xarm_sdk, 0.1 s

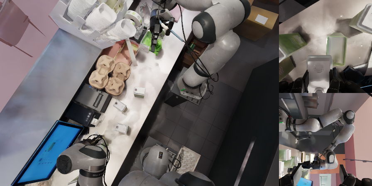R 305 -271 401, -34 93 11, 0 -12 99, 74. L 359 333 244, 0 -16 -99, 44 89 -14, 40. Camera 185 125 1210, 8 -16 -98, -88 -47 0
right.set_servo_cartesian([304.8, -270.8, 401.1, 83.5, 2.4, -160.0])
right.set_gripper_position(702)
left.set_servo_cartesian([359.4, 333.5, 244.0, -172.0, 3.9, 154.4])
left.set_gripper_position(380)

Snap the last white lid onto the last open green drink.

left.set_servo_cartesian([363.6, 352.9, 239.2, -177.1, 1.2, 153.7])
left.set_gripper_position(1)
